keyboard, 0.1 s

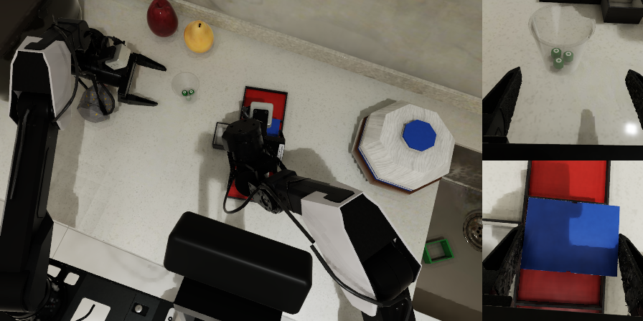R 49 711 270, 14 67 73, 99 -2 -17, 76. L -188 727 393, 94 31 -14, -14 -1 -99, 87. Camera 781, 1 96 28, 100 -1 0

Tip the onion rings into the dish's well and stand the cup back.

R> r5 x14
